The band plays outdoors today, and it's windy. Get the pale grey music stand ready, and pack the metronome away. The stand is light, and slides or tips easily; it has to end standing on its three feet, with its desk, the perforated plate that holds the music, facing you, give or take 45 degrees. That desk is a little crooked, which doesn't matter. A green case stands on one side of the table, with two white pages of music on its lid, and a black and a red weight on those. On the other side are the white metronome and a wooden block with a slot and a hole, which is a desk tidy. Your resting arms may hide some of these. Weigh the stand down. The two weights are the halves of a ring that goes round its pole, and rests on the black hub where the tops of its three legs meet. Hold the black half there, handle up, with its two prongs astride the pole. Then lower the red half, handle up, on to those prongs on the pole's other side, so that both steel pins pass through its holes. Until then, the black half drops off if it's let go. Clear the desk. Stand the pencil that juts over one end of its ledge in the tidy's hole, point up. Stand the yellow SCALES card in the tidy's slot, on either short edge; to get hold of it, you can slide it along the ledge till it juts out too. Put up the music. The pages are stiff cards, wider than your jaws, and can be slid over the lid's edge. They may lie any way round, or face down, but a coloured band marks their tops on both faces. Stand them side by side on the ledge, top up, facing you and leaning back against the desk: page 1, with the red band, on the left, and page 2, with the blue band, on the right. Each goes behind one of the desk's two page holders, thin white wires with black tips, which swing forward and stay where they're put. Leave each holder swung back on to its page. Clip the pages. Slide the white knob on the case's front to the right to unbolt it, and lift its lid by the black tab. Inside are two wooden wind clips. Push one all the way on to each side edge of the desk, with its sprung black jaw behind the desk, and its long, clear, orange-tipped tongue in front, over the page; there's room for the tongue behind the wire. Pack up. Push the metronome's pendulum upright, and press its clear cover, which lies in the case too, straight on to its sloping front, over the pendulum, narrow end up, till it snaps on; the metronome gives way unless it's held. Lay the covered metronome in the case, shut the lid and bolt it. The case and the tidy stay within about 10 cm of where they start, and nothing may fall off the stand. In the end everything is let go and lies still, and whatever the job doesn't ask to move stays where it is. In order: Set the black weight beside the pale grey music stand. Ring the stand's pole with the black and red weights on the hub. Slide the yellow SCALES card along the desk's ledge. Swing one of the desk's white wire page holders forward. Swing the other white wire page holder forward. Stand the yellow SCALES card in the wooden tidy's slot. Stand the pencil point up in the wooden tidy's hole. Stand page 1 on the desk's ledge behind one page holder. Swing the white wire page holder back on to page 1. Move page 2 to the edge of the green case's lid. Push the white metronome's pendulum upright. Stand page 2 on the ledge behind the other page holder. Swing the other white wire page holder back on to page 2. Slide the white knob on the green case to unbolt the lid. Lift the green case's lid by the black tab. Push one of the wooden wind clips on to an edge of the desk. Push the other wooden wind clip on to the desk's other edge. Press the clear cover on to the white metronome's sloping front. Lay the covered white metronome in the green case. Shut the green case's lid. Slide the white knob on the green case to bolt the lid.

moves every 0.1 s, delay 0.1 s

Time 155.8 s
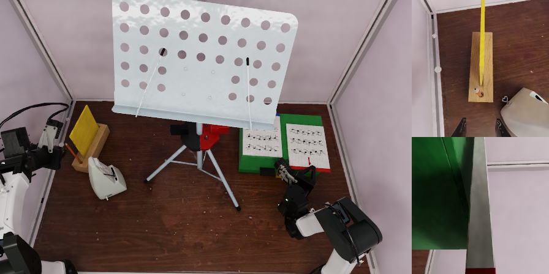C558 R597745372559503581503400502005 L384729378514574566598501478027

R491471502499496500496
R490476504501496501496
R491484506501496501496
R490492506501496501496
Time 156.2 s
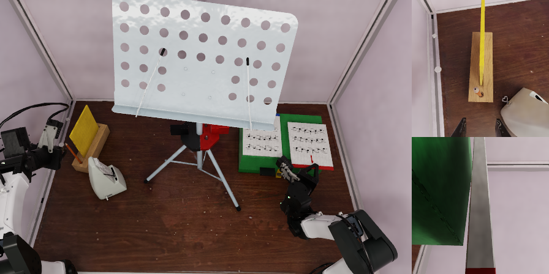C558 R598739372559504580502400504005 L384729378514574566598501478027

R490493506501496501496
R490491506502496502496
R490490506503496502496
R490489506503496502496
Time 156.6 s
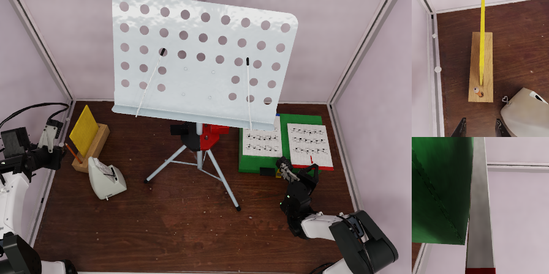C558 R598740371559506580501400507005 L384729378514574566598501478027

R490488506504496502496
R490488506504496502496
R490488506504496503496
R490488506504496503496
R490488506504496503496
R490488506504496503496
R490488506505496503496
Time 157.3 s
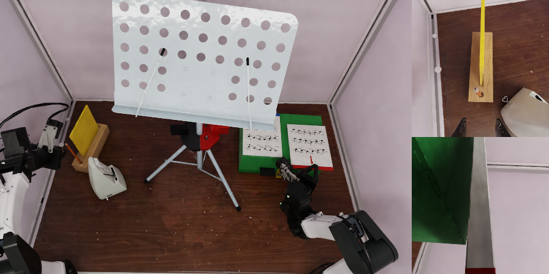C558 R598740371559506580500400508005 L384729378514574566598501478027

R490487506505496503496
R490487506505496503496
R490487506505496503496
R490487506505496503496
R490487506505496503496
R491488506505497503496
R493490504504497503496
R496492502503498502496
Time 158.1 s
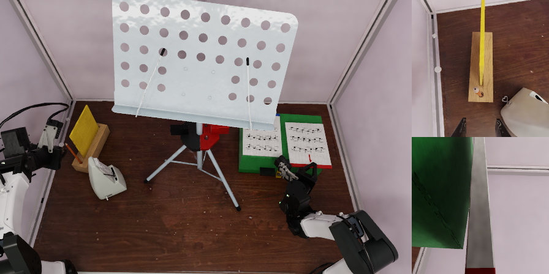C558 R596739373558505582501400506005 L384729378514574566598501478027

R498495501
R499496500
R499497500
R499497500
R495486503501499503496 L506488494508506504500
R491475505501498505496 L512476488516511508500
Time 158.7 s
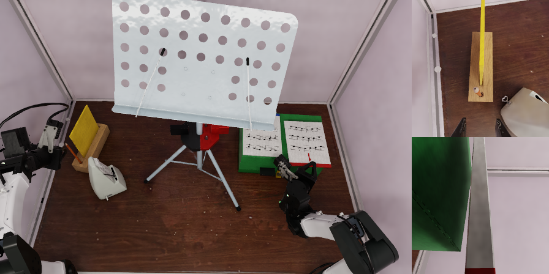C558 R595738373557505582502400505005 L384730378514574566598501478027

R485458506500496509496 L526459479528520516500
R482451504498495511496 L537438475540527522500
R481455497493494513496 L549434474546532527500
R482465491489493513496 L559439475547534530500
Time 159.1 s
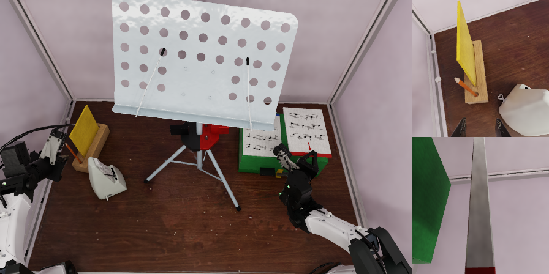C558 R591721375553504584511401498005 L391723369519561577592517465027

R482479483484493513496 L565451475547533531500
R482489477482494514496 L566458475547532531500
R480496470480495516496 L564459472549529529512
R479501465480497518496 L563457470551527528512
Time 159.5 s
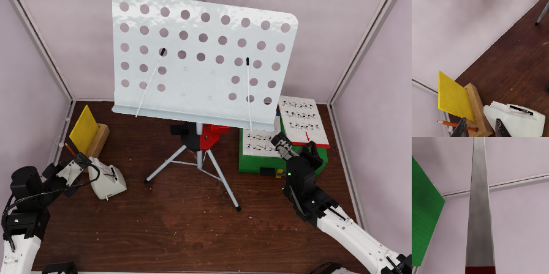C558 R583704373544516588528404504005 L411713359537533587566556450029

R478506458479499520497 L562454469553526525508
R478509453478501522496 L559452469554524522500
R476515445474503525496 L553450473552523518500
R475520439471504526496 L550452477548523515500
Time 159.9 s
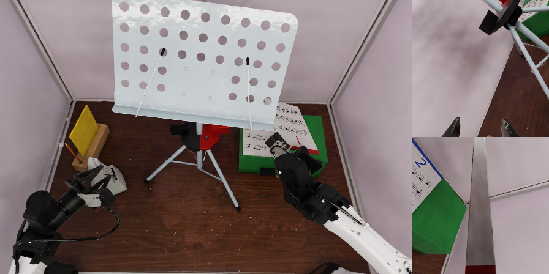C558 R572697363531536588549415518005 L433705348563505578535587466038

R474525428466505530496 L543454482543522511500
R476526421464505533496 L540460484537523509500
R474524421462503538496 L533467486531521507500
R470521423462500542496 L528467485528520505500
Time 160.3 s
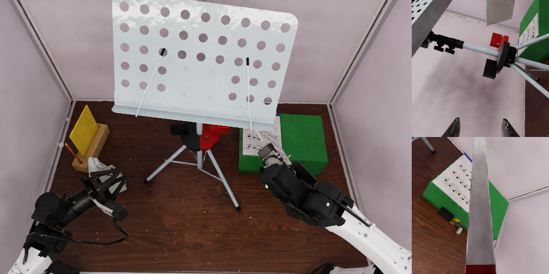C558 R557697342505567574575449541005 L449699344582491556517598491038

R460512435465496547496 L523465485526518503500
R450500444470493552497 L519465486524516502500
R437485460475492556497 L515469488520513501500
R423478473479491558497 L511474489516510500500
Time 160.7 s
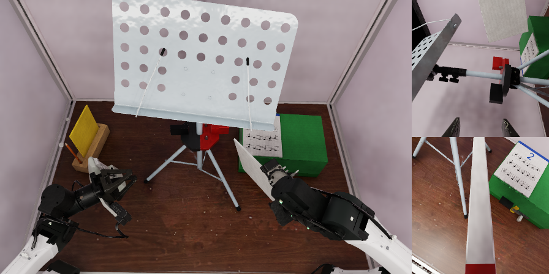C558 R547697327471578555585495553005 L455696342590488541512599503038

R412473490481493558497 L507478492512506499500
R407469502481495558497 L503478493510503498500
R409466513480499557497 L501480496508501498500
R413464520478501556497 L500481498507500498500
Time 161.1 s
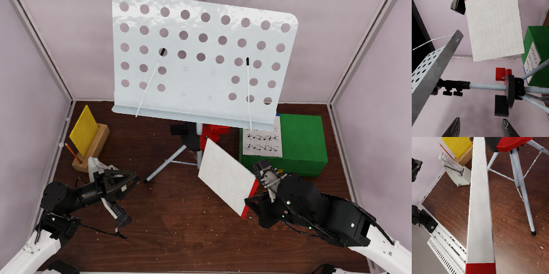C558 R525692322430560539570546554005 L457694340593486533511599509038

R423470526477503550497 L500482499506499498500
R432477527476502545497 L500483500505499498500
R446481524477502538497 L500483501505498498500
R457484521479501533497 L500483501505498498500
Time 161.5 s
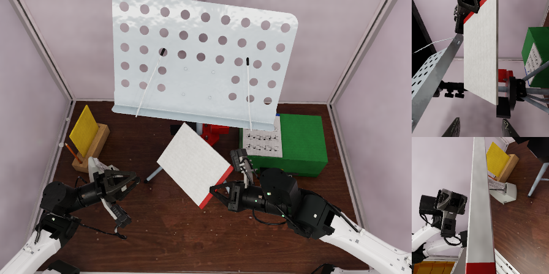C558 R502687329410530532540584535005 L457694339594486532511599510038

R468487517482501528497 L500484501504498498500
R475492515484500523497 L499484501504498498500
R481497514487500518497 L499484501504498498500
R485500513489500514497 L499484501504498498500
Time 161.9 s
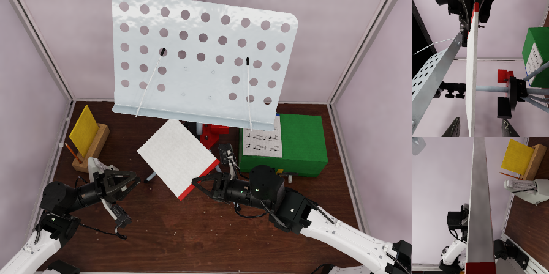C558 R494685332406515530522595522005 L457694339594486532511599511038

R491502510492500510497 L499484501504498498500
R496504508495500506497 L499484501504498498500
R498505507497501503497 L499484501504498498500
R499507507 L499486501503498498500
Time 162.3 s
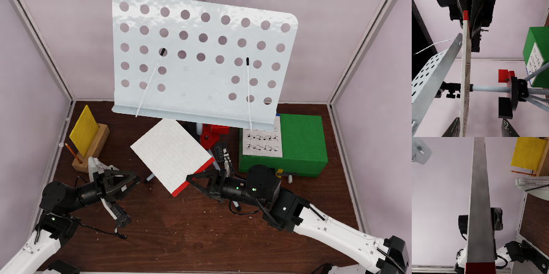C558 R491683333404507528512598516005 L457692339594485532512599512038

R499509508 L499492502
R499510508 L499497502
R499510507 L499499502
R499510508 L499499502
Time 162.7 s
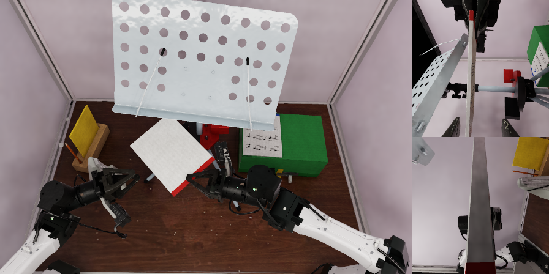C558 R491682333404506528511598515005 L457690339593484532512598514038

R500510508 L499499502
R499510508 L499498502
R499510507 L499498502
R499510507
R500510507
R499510507
R499510508
R499510508
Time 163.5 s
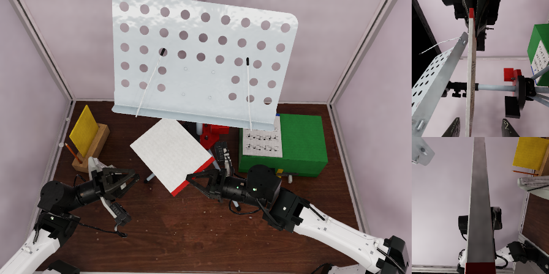C558 R491682333404506528511598515005 L457690340593484533512598514038

R499510507
R500510508
R499510508
R499510508
R499510508
R500510507
R500510508
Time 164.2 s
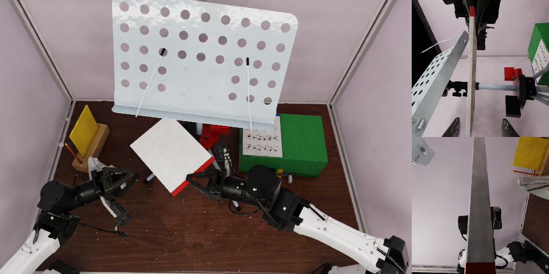C558 R491682334404506528511598515005 L457690340593483533513598514038

R499510507
R499510506
R499510505
R499509505
R500509505
R500509505 L503496507501503501500
R499509505 L505491514502505502500
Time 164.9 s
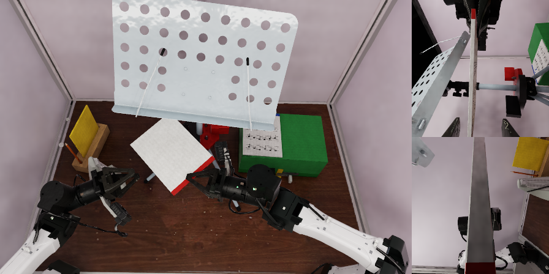C558 R491683334404506529511598515005 L457690340593483533513598514038

R499509505 L505492513502505502500
R499509505 L503499509500504502500
R500509505 L504507505498502502500
R500509505 L507503502
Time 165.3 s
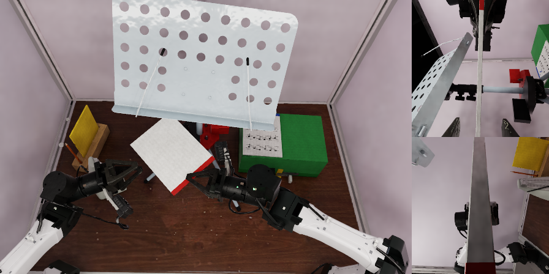C558 R491683334404506529511598515005 L459686343594483529513598516038

R500508504 L513501505
R499507504 L518501508
R499506503 L521502511
R499506503 L521503513
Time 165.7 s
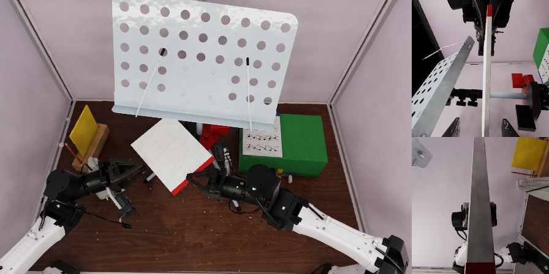C558 R491683335405507529511598514005 L463685343595482526514598516038

R500506503 L518504513
R500505503 L516505512499497501500
R500505503 L509507510499497502500
R500506503 L505508509499498502500
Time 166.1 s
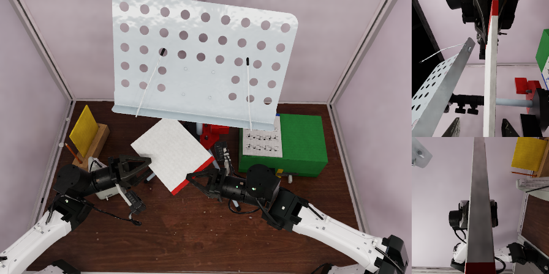C558 R491683335405507529511598514005 L469684345595482526514598515038

R500506503 L501506507499498502461
R500505503 L500506506499498502461
R500506503 L500506505499498502478
R500509503 L500505505
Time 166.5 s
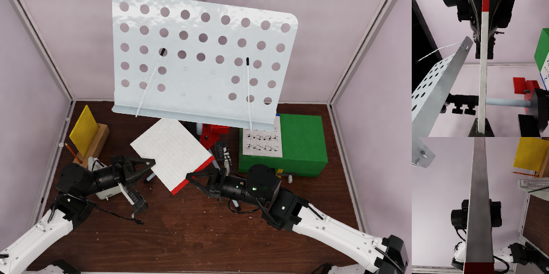C558 R491683334404505529510598515005 L470684345595483527513598515004

R500508503 L500505505
R500508503 L500505505
R500508503 L500505504
R500508503 L500505504
R500508503 L500504504
R500508503 L500504504
R500507503 L500504504
R500507503 L500504504
R500506502 L500503504
